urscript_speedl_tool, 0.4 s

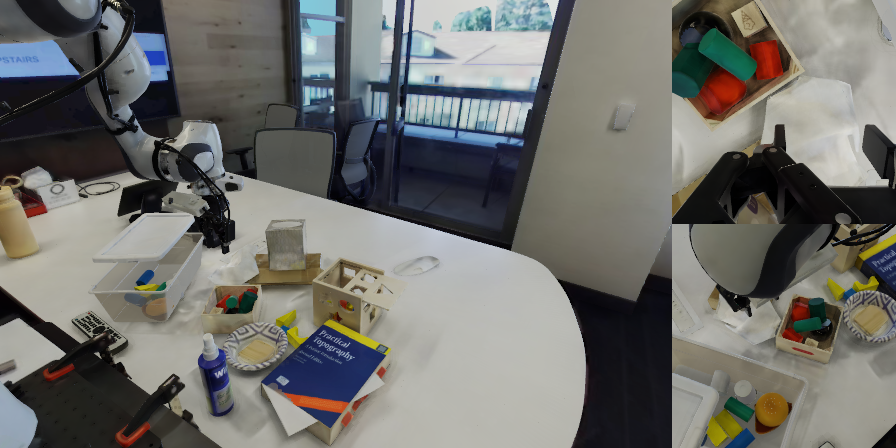R -329 493 878, 0 100 -2, -84 1 55, 60. Camera 658, 0 43 90, 100 0 0

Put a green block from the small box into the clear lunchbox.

speedl(in_tool([0.008, -0.114, 0.026, 0.00, -0.01, 0.12]), a=5)
rq_move(80)
